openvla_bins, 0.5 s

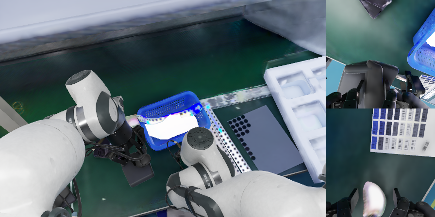R 94 239 1030, 0 46 89, 65 67 -36, 63. L -85 160 914, 35 67 65, 65 -67 35, 39. Camera 1045, 0 -46 -89

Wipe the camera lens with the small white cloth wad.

128 131 133 128 128 128 184 128 128 128 128 128 128 0
